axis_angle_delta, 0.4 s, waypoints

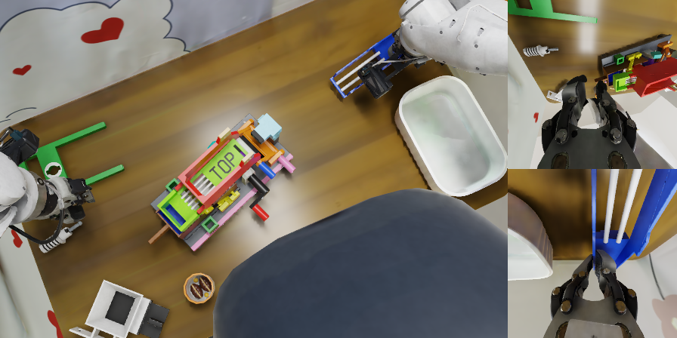R 468 -464 66, 16 -18 -97, 97 20 12, 3. L 418 243 201, 2 -24 -97, 12 -96 24, 16. Camera 179 25 1030, 20 -9 -98, -42 -91 0

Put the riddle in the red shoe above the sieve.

right position: -1.1 9.0 12.0; rotation: 0.19 0.67 0.72 4.4; gripper: 0.0
left position: 0.0 0.0 0.0; gripper: 1.6
